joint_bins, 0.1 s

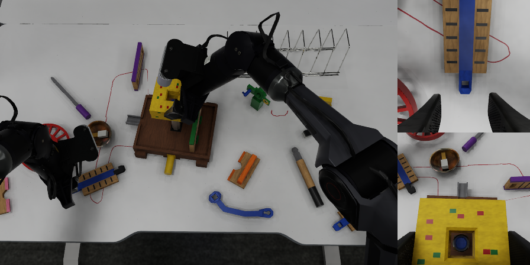R joints 29 121 -104 32 57 -63, 384 52 179, 9 60 -80, 99 -13 1, 81. L joints -7 90 -41 -1 45 58, 236 282 64, 0 0 -100, -90 -44 1, 42. Camera -7 -10 853, 42 1 -91, 2 -100 -1

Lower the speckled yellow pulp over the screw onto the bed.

128 128 130 129 126 127 102 128 128 128 128 128 128 105
